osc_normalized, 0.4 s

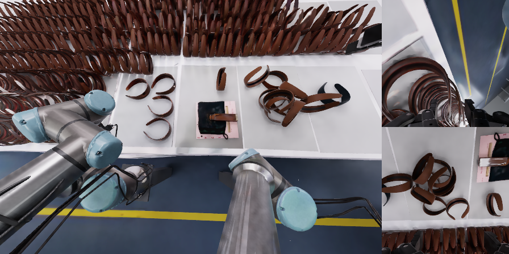R 374 -368 431, 48 -1 -88, 1 100 0, 87. L 205 539 155, -20 79 -58, -81 21 56, 42. Camera 107 6 644, 29 5 -95, 7 -100 -3

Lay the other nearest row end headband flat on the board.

[0.000, 0.000, 0.000, 0.000, 0.000, 0.000, -0.99, -0.029, 0.102, -0.079, 0.000, 0.000, 0.000, 0.31]
